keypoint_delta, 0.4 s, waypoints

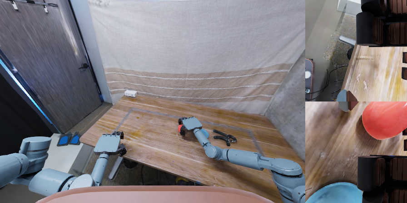R 239 657 533, 0 100 0, -23 0 -97, 86, tips -74 -60 117, -97 -158 118, -75 -173 114, -14 -82 61, 5 -92 52. L -202 591 347, 1 100 -1, -41 1 91, 90, tips -76 64 114, -95 166 113, -71 179 110, -12 83 61, 8 92 53. Base. Camera 686, 0 58 81, 100 0 0

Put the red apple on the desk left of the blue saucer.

R499485499502500503499500495t500500500r500500500l500500500 L500500500499500504502500496t500500500i500499500m501499500r500500499l500500499 B500500501
